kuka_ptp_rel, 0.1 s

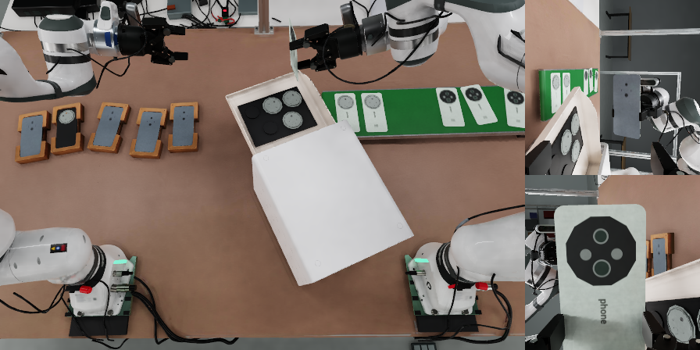R joints -5 9 31 -117 83 124 -29, 517 -76 366, 0 94 -33, -2 -33 -94, 73. L joints 6 10 -13 -120 -86 105 38, 561 219 370, 5 -99 -16, 1 -16 99, 88. Camera -76 3 1047, 35 2 -94, -1 -100 -2

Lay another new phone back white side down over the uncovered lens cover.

R: PTP_REL {A1 1.69, A2 3.05, A3 0.98, A4 2.77, A5 3.18, A6 0.46, A7 -2.75}
R: GRIP(63.4)
L: PTP_REL {A1 -0.90, A2 0.92, A3 -0.90, A4 0.91, A5 -2.01, A6 0.27, A7 0.62}
L: GRIP(88.0)
